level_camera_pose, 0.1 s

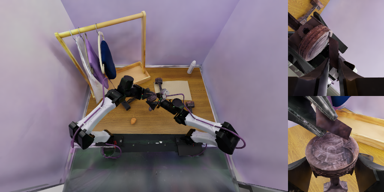R 46 734 394, -82 -3 58, 58 1 82, 70. L 38 664 390, 77 52 37, 19 -74 64, 16. Camera 976, 0 87 49, 100 0 0
R511684348418497558558501582070 L510666347577552537519426564016

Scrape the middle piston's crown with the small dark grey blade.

R511682348418494557557501582030 L509662348576554537520427565000
